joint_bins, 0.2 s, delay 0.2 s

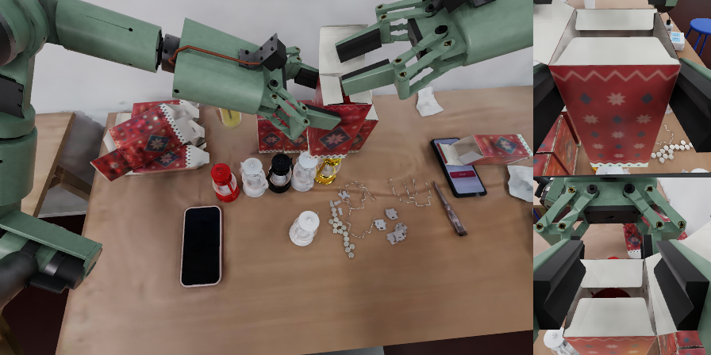R joints 151 -85 -85 -89 73 102 -30, 446 -2 343, 2 88 -47, 100 -3 -1, 44. L joints 40 85 -74 -102 -74 77 23, 439 14 292, -1 -93 -37, -100 1 1, 57. Camera 201 106 551, 43 -2 -90, -3 -100 0

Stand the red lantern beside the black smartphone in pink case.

130 125 134 150 137 135 144 152 125 129 125 136 113 136 101 153
